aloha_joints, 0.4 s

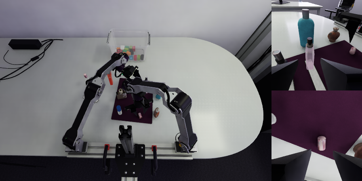R joints 47 116 76 -63 -6 27, 193 -53 52, -24 -9 -97, 34 -94 0, 43. L joints -24 159 140 -77 59 98, 393 -52 75, -41 -76 -50, -88 47 -1, 45. Camera -135 -35 884, 50 1 -86, 0 -100 -1
[-0.415, 2.771, 2.439, -1.348, 1.035, 1.703, 0.51, 0.827, 2.024, 1.328, -1.094, -0.107, 0.471, 0.49]

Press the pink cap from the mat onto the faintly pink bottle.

[-0.460, 2.665, 2.179, -1.038, 1.037, 1.530, 0.50, 0.823, 2.074, 1.308, -1.029, -0.108, 0.468, 0.50]
